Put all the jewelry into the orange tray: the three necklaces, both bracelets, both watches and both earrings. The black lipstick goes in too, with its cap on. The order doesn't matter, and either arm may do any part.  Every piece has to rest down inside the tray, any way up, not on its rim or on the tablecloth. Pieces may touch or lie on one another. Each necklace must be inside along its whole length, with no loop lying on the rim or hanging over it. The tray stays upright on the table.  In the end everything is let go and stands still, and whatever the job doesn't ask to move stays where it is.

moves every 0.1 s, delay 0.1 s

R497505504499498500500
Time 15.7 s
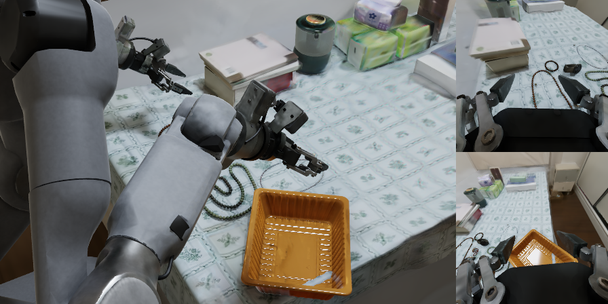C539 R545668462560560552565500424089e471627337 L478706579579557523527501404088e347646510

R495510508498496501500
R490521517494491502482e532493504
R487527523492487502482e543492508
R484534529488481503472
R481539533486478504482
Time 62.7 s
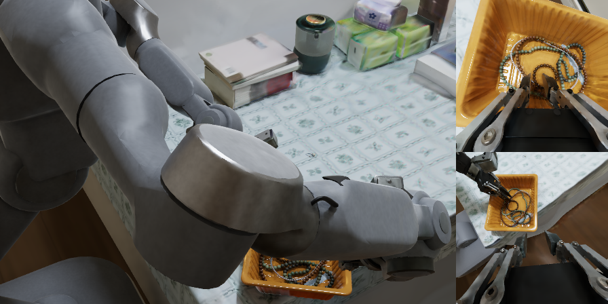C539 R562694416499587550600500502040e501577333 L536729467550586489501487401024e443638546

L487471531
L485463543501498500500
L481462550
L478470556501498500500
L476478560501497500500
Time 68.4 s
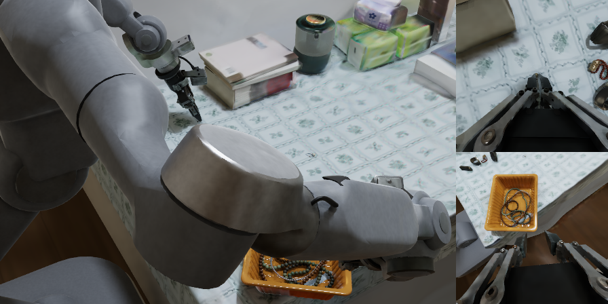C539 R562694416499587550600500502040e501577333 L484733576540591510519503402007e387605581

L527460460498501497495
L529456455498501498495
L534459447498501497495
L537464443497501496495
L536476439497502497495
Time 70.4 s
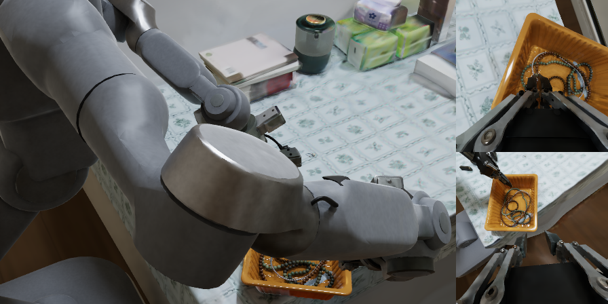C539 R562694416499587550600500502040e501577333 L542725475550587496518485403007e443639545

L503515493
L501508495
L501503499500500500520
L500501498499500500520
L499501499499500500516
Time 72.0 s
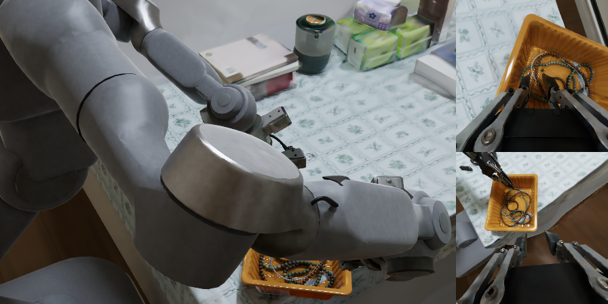C539 R562694416499587550600500502040e501577333 L542721478548588497517488402025e445637545

L518475555503501501500
L520483563504501501500
L520491571504500501500
L521494572504500501500e502467526
L520499571504500501500e505466522
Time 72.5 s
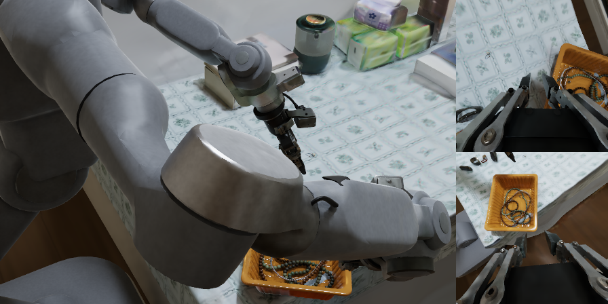C539 R562694416499587550600500502040e501577333 L550713509544590501515494401025e444625558

L517505568505501501500
L511519559505501502500
L510527552504500502500
L507531538503500502500e513490496
L505531528e515492493
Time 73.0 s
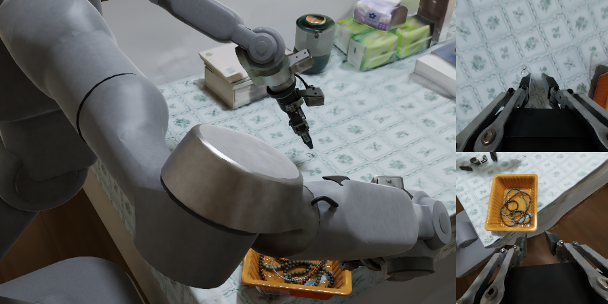C539 R562694416499587550600500502040e501577333 L555723536542590505513499401025e446617562

L504522518
L502516514
L502507505
L501503500e505497498
L501500498e504496499
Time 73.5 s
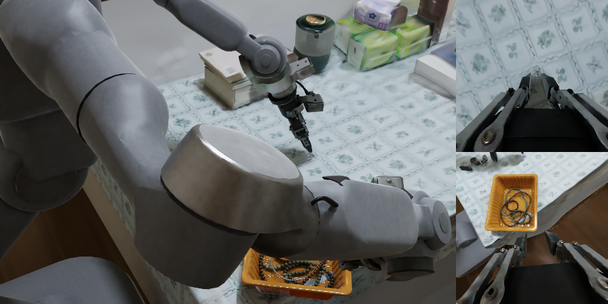C539 R562694416499587550600500502040e501577333 L556730541542591506513501401025e450616561

L502499499
L502498499
L501499498
L501499498
L501499498
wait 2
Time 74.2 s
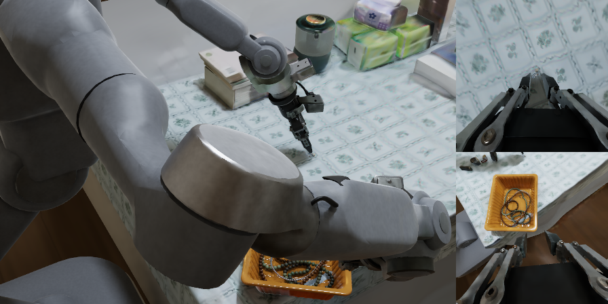C539 R562694416499587550600500502040e501577333 L557730541542591506513501401025e451615560

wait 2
L502502500501506500500
L504505500501512500500
L505510504501516501500
L506513507501519501500
L504512509501511501500
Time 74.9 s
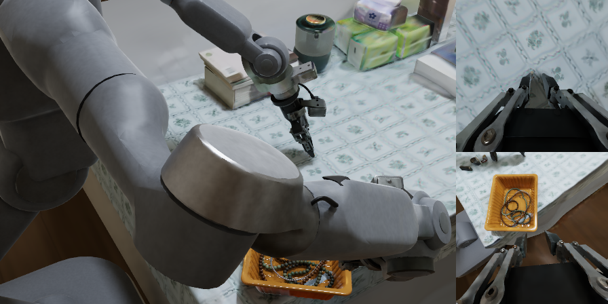C539 R562694416499587550600500502040e501577333 L559732539543590497492500400025e453613559

L503510511502503500500
L501508505e506498495
L498506501e506497496
L499502503501500501476
L498502503500499501476
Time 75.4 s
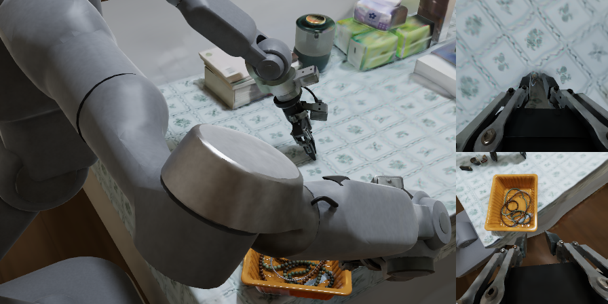C539 R562694416499587550600500502040e501577333 L560735540543590495486502401021e457612556

L499502503500499500484
L499501503500500500494
L499501503500500500494
L499501502500499500494
L499501502
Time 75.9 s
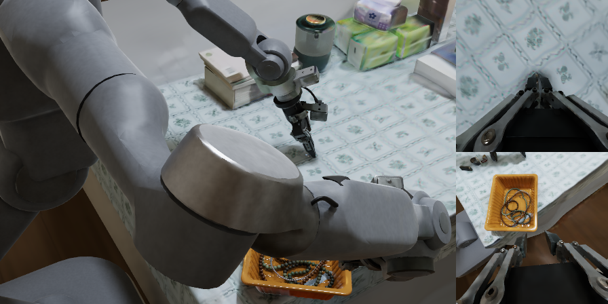C539 R562694416499587550600500502040e501577333 L560735541543590496486502401007e457612556

hold
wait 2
L498496494
L496491488
L495479473
L497467461
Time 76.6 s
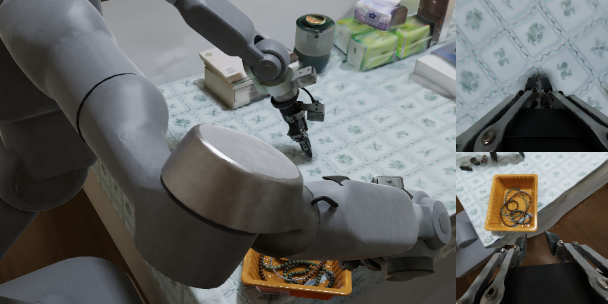C539 R562694416499587550600500502040e501577333 L557734539541591498488503401007e456610558

L497456446
L493453438e502479508
L491458429498503499494e507483501
L488466429500503499494
L485481424
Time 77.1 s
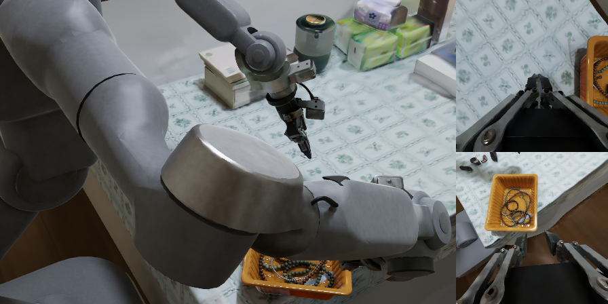C539 R562694416499587550600500502040e501577333 L552717516541591498488503401007e456605561

L487487420498502499494
L486502427498502499494
L487511434e516518472
L489522449e512521472
L490530460
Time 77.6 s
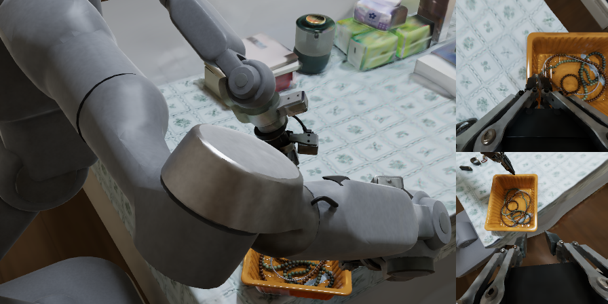C539 R562694416499587550600500502040e501577333 L546718480543590496486502401007e462612550

L493532479
L496528485
L499517493
L499510495e496511494
L502502498500500500520e496508498
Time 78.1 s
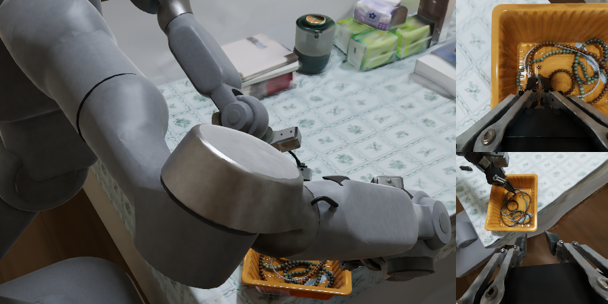C539 R562694416499587550600500502040e501577333 L543730473542591497486503401007e464620542

L502498497499499500520
L506495499499499499517
L504496499499500499506
L504496498
L504496498
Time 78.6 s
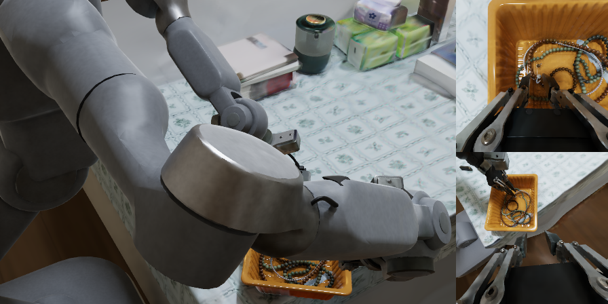C539 R562694416499587550600500502040e501577333 L542731473541591496486502401026e463622542

L504497497
L503498498
L502498499
hold
hold
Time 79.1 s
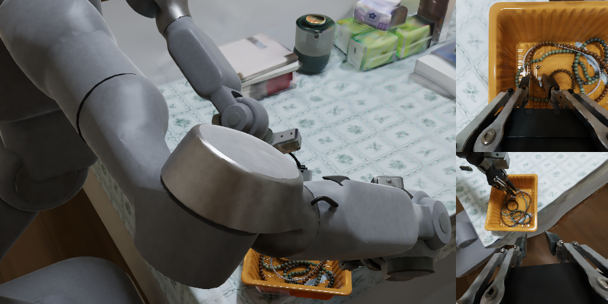C539 R562694416499587550600500502040e501577333 L543730473542591496486502401026e462621543

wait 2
L496496503
L491491506
L481481514
L473473518
L463468525499502500505
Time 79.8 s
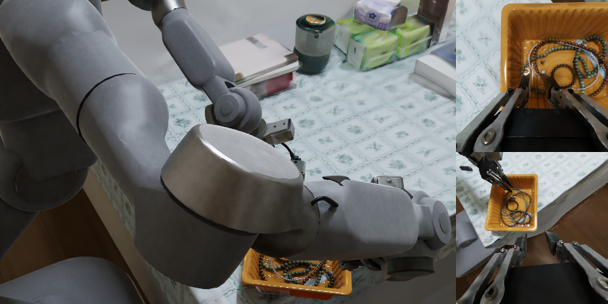C539 R562694416499587550600500502040e501577333 L537723479542591497487503401026e457618551

L454467528499503500505
L447475535500503500508
L442484534500504501505
L436496537500504502507
L435501539500504501505
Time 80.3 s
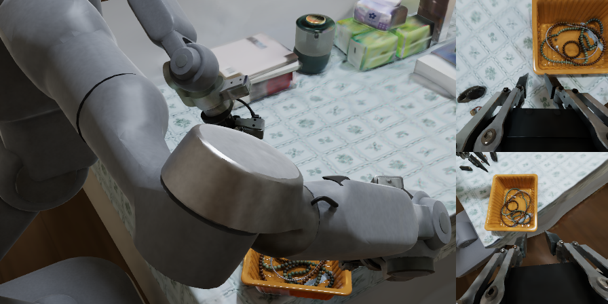C539 R562694416499587550600500502040e501577333 L517712495543590495483502401034e439608570

L433504540500504502507
L433504539500504502505
L437506538500503502500e431480519
L437511537499503503500e431482513
L442520533499502503500
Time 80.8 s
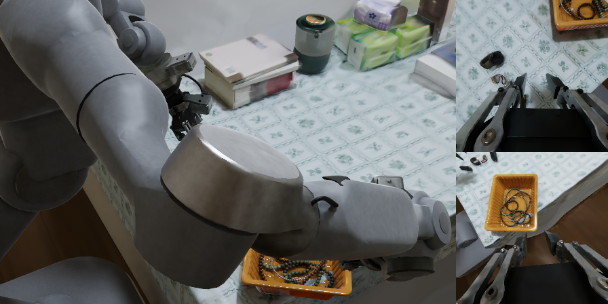C539 R562694416499587550600500502040e501577333 L485713518543590491476502403041e407598583

L446527531500501502500
L456531524
L462533521500500503500
L474525513
L479519511
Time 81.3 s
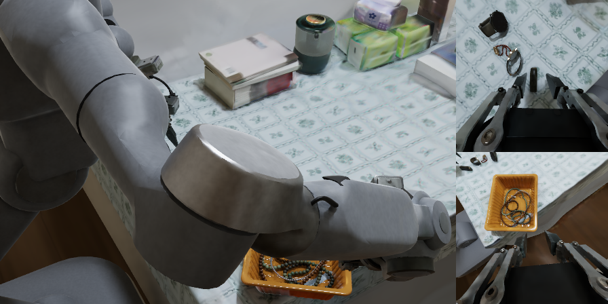C539 R562694416499587550600500502040e501577333 L469724529543590490474502403041e391594584

L487511504
L490507502
L493504500
L493504500
L493504500
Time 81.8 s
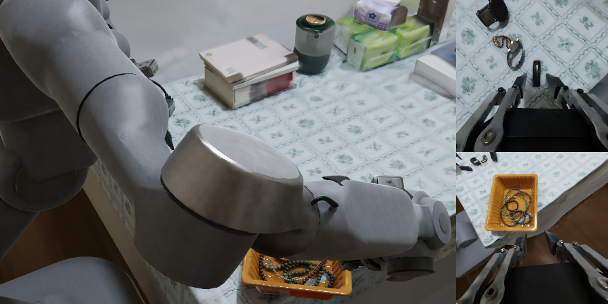C539 R562694416499587550600500502040e501577333 L467726530543590491475502403041e390594584

L494503500
L496501500
L498501500
hold
hold
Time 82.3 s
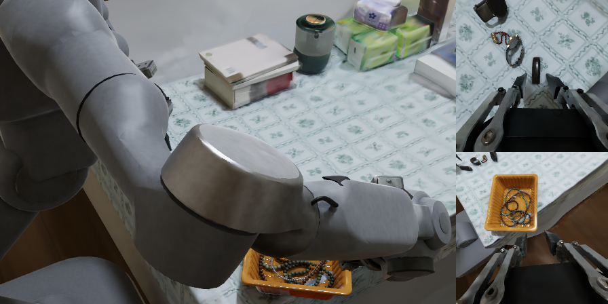C539 R562694416499587550600500502040e501577333 L466727530542590491475502403041e390595584

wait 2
L501505499
L502509499
L504515500
L506518500
L505514500
L505507501
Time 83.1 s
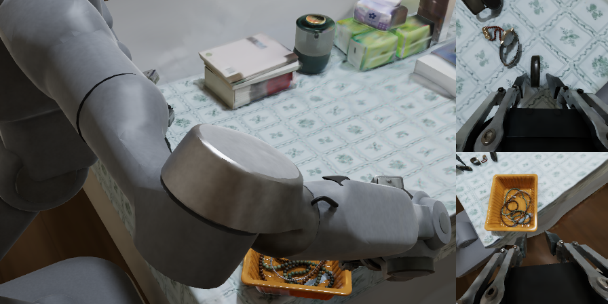C539 R562694416499587550600500502040e501577333 L466734529541591490474501403041e394598584

L505502502500500500460
L505499501500500500460
L505498501501500499469
L506497501501500499482
L505497500500500499482
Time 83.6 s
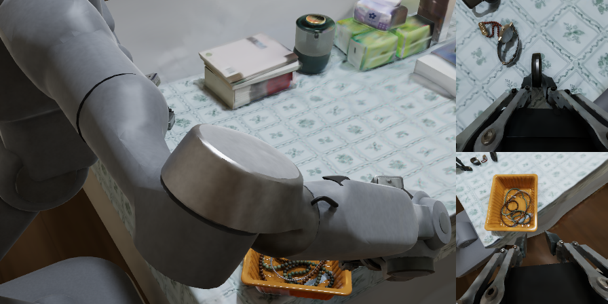C539 R562694416499587550600500502040e501577333 L466735530540591491474502403019e395599584

L505497499499500499482
L505497499
L504498501
L503499501
hold
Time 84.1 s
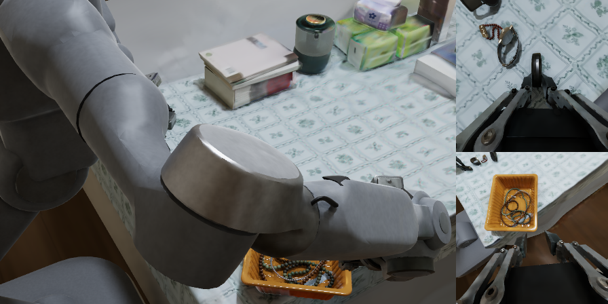C539 R562694416499587550600500502040e501577333 L467734529541591490474501403019e395599584

hold
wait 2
L504496497
L507492493
L516482484
L521474477499501499490
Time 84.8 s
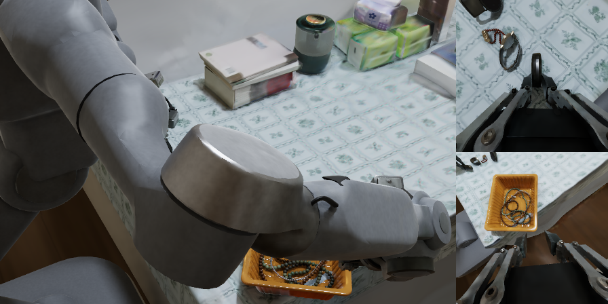C539 R562694416499587550600500502040e501577333 L470731528540591491475502403019e398599584

L532464467498501498490
L536460463
L542461457497502497490e526510496
L543466456497502497490e530514494
L543478455497500498490
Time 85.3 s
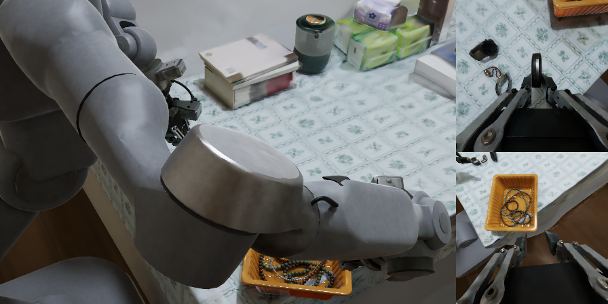C539 R562694416499587550600500502040e501577333 L488714511542590488475499403019e410602582

L546485452497501498490
L547495453497501498490
L550499454497500498490
L549502454497500498490
L550501455497500498490
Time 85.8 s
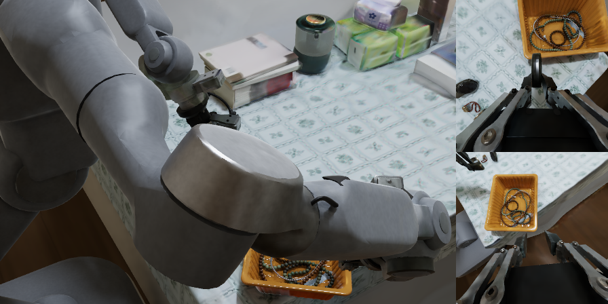C539 R562694416499587550600500502040e501577333 L510710488545588483473494404019e431611573

L547506458497499498490
L546510460498499498490
L540520465498499499490
L537525467
L530531476499499500490
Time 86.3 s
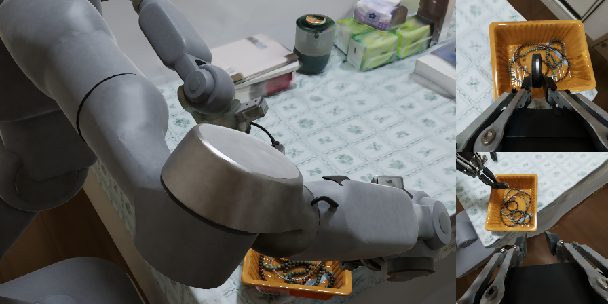C539 R562694416499587550600500502040e501577333 L534716465548585478473490404019e451621555

L525531479
L518529489
L511525491
L504519496e500511488
L500513499e497509493
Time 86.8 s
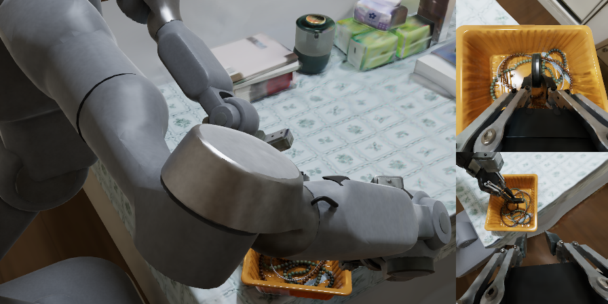C539 R562694416499587550600500502040e501577333 L544725457549584477474489404019e458626544

L499506499500500500518
L501500499500500499518
L499501499500500500515
L498501499500500500506
L498501499
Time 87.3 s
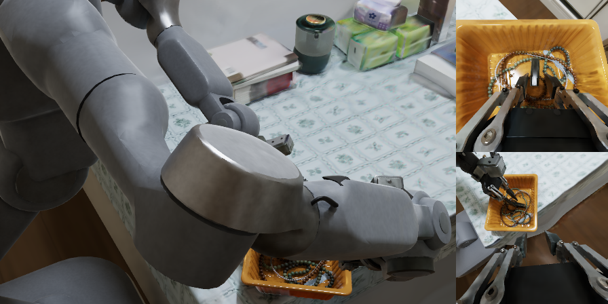C539 R562694416499587550600500502040e501577333 L544727457549584478474490404036e457628542

hold
hold
hold
L497496504
L494492508
L488483517500501500500
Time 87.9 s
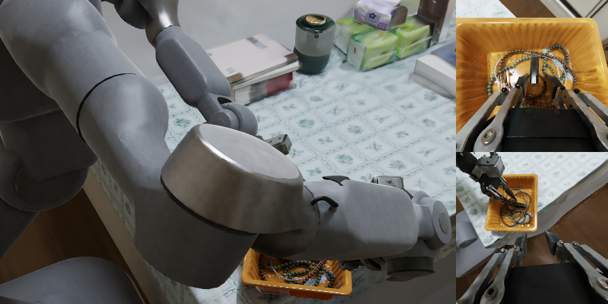C539 R562694416499587550600500502040e501577333 L542726458549584478474490404036e455627546

L483475523501502501500
L475471534502503501506
L470469537501504500506
L464477545502504500508
L460485546502505501506
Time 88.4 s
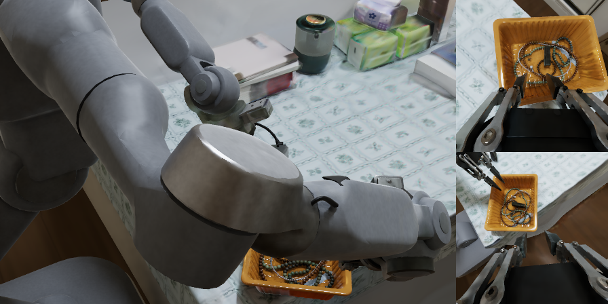C539 R562694416499587550600500502040e501577333 L530714477548585478470492405042e444618562

L454495549503506502508
L454500552504505502506
L453503552504505503507
L453503552503506503505e458466526
L453503554503505502508e456465523
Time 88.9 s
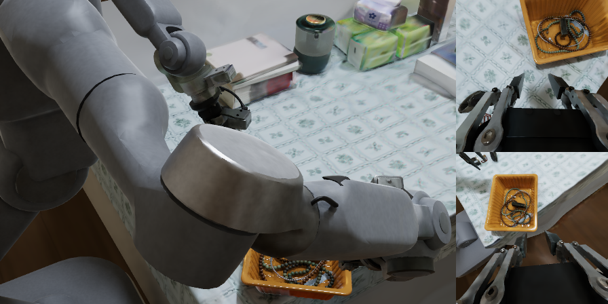C539 R562694416499587550600500502040e501577333 L509712503544587478461496408053e422604579

L454503555504504502506
L453505552504505503505
L455505551503505503500
L459512549503503503500
L462518545503502502500
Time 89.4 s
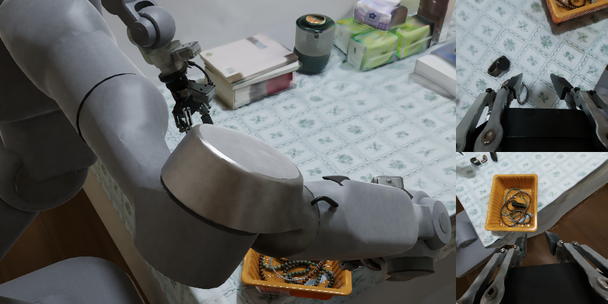C539 R562694416499587550600500502040e501577333 L488713529540589480454500411059e401591585

L468523536502502502500
L473524530
L483519520
L485517514501500502500
L491510506
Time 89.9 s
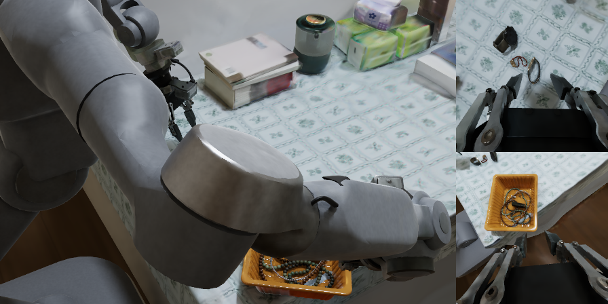C539 R562694416499587550600500502040e501577333 L479721540539590480452502412059e393589585

L492506502
L495504501
L495504501
L495504501e496503499
L495503500e496503499
hold
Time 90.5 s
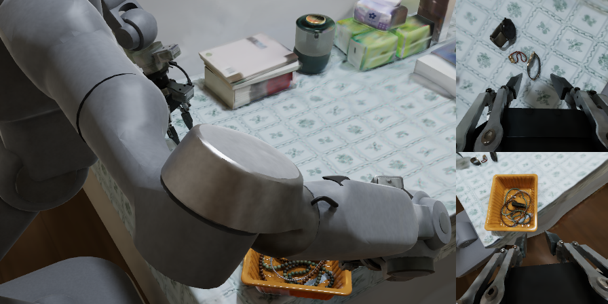C539 R562694416499587550600500502040e501577333 L476723541537591480452501412059e393589585

L503498502
L502499501
hold
hold
hold
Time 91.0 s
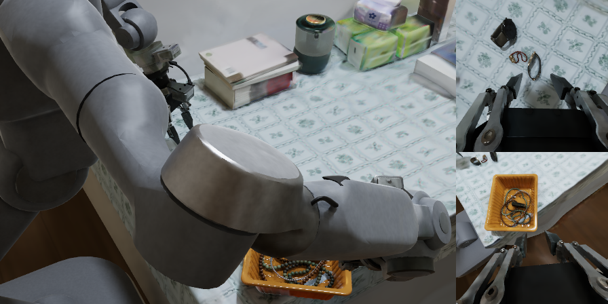C539 R562694416499587550600500502040e501577333 L477723541538590481452502412059e393590585

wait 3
L503503500500501500500
L507505500
L511513497500502500500
L512519495
L509522494
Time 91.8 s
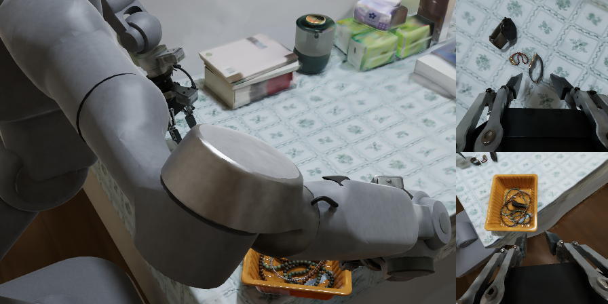C539 R562694416499587550600500502040e501577333 L480727540537591480450501413059e397592585

L508520496
L506513497
L504507498
L503503499500500500460
L502501498500500500460
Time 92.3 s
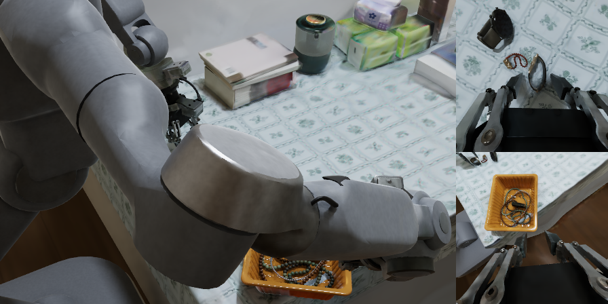C539 R562694416499587550600500502040e501577333 L482733540537591480450501413050e402596584

L501500498500500500460
L501500498500500500465
L501500498500500500465
L501500498500500500465
L501500498
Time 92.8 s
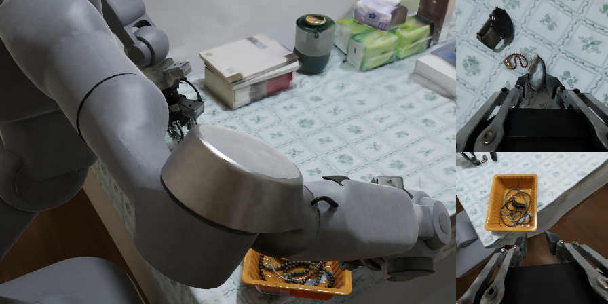C539 R562694416499587550600500502040e501577333 L483733540537591481450502413036e403596584

L501499498
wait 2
L503495494
L506491490499501499490
L513480480498501498490
L518472474
L526462462497500498490
L530456454496501497490
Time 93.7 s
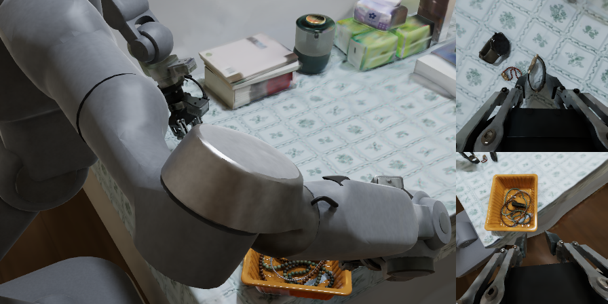C539 R562694416499587550600500502040e501577333 L489724529538590478451500413036e406596584

L533459450496501497490
L534465447495501497490
L535476444495501496490e531516491
L536484444495500496490
L535494440494500497490
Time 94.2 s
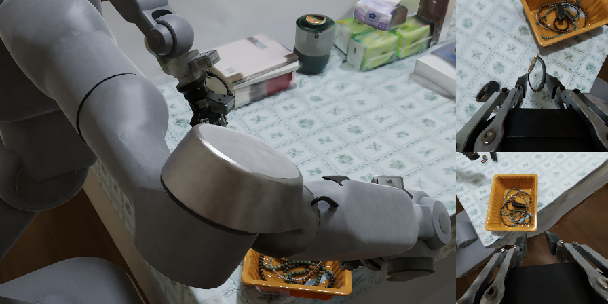C539 R562694416499587550600500502040e501577333 L505709505542586472450496413036e418599582

L538498443494500497490
L538501443494500496490
L539501444494500496490
L537504445494500497490
L538507449494499497490
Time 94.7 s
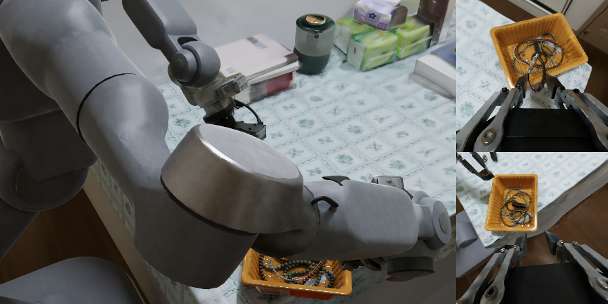C539 R562694416499587550600500502040e501577333 L526708471548579461448489415036e440613568

L534516455495499497490
L530523459496499498490
L525530468498499499490
L522532473498499499490
L516530483e503525472
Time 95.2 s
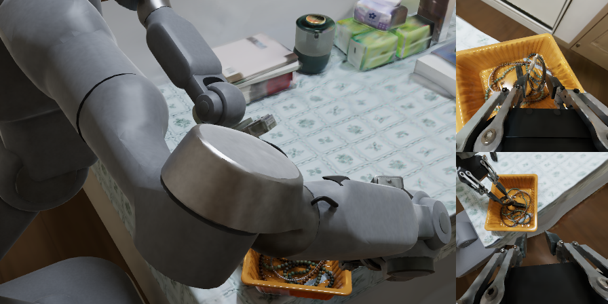C539 R562694416499587550600500502040e501577333 L541717448551573455448484416036e452625552

L510528489e499523478
L507517495
L506508499
L504503503500499499518
L502501502500499499518
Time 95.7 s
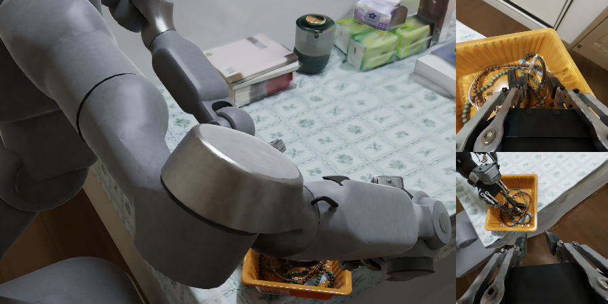C539 R562694416499587550600500502040e501577333 L543724444551573455448484416036e453631544

L500501502500500500515
L500501502500500500506e496504500
L501501503e496504500
L500502504
L500502503
